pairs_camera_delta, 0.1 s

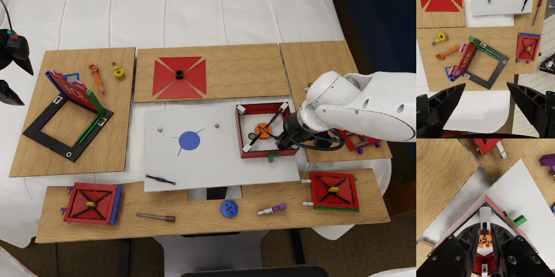R 205 0 744, -16 32 94, -66 67 -34, 18. L -428 -120 601, 0 44 90, 6 89 -44, 83. Camera 735, 0 -44 -90

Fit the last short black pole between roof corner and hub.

R: position x=+0 y=-2 z=-1 rotation rx=+0.2 ry=-0.1 rz=+0.1 grip=-1 | L: position x=+0 y=+0 z=+0
